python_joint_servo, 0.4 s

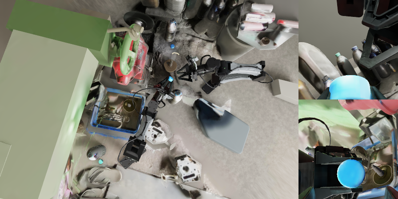R joints 47 44 48 -11 -14 41, 181 -151 351, 49 86 -12, 60 -43 -67, 53. L joints -64 101 62 54 11 28, 201 -92 328, 24 -94 24, -80 -34 -50, 29. Camera 70 182 1502, 10 -9 -99, -66 -75 0
right.servo_j([0.813, 0.769, 0.841, -0.195, -0.242, 0.719])
right.gripper.move(0.053)
left.servo_j([-1.120, 1.769, 1.079, 0.938, 0.188, 0.497])
left.gripper.move(0.029)

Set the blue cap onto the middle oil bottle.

right.servo_j([0.864, 0.872, 0.785, 0.001, -0.193, 0.742])
right.gripper.move(0.052)
left.servo_j([-1.120, 1.764, 1.089, 0.941, 0.186, 0.491])
left.gripper.move(0.024)
